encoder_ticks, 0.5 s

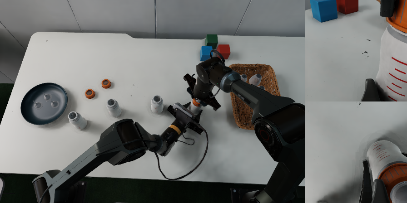R joints 28 113 -79 -5 58 79, 348 -144 110, 4 -2 -100, -76 -65 -2, 38. L joints -61 149 -72 -26 -62 9, 344 -139 30, 77 -60 -24, -62 -79 -1, 51. Camera -4 1 858, 41 4 -91, 4 -100 -2
2372,3333,1148,1988,2710,2943,38,1355,3743,1230,1753,1346,2145,51

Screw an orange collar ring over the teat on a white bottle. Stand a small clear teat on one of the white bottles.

2362,3332,1149,2010,2707,3008,50,1353,3743,1232,1746,1344,2138,30
